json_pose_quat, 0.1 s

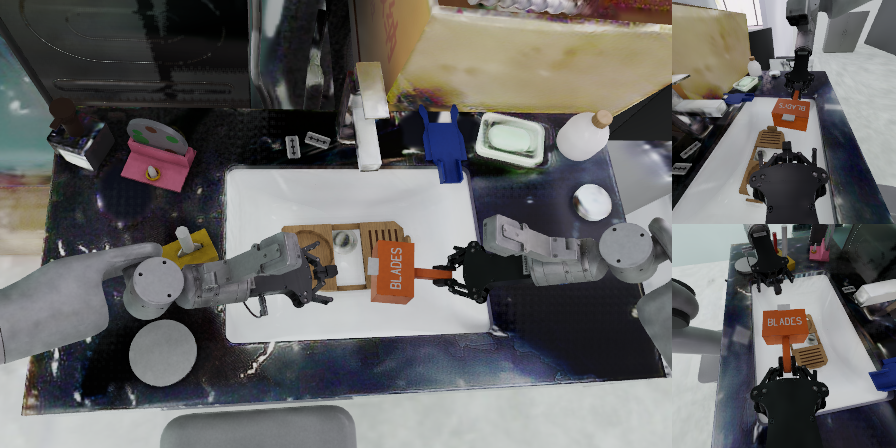R 359 -284 227, 9 75 -65, 99 -12 -1, 14. L 369 -109 233, 16 -92 -36, -99 -17 -1, 0. Camera 161 -5 1012, 34 -14 -93, -7 -99 13
{"right": {"position": [0.359, -0.284, 0.227], "rotation": [0.279, -0.683, -0.600, -0.310], "gripper": 0.014}, "left": {"position": [0.369, -0.109, 0.233], "rotation": [0.361, 0.629, -0.533, 0.436], "gripper": 0.000}}

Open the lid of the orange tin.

{"right": {"position": [0.357, -0.277, 0.229], "rotation": [0.282, -0.675, -0.609, -0.307], "gripper": 0.000}, "left": {"position": [0.372, -0.115, 0.231], "rotation": [0.364, 0.629, -0.530, 0.437]}}
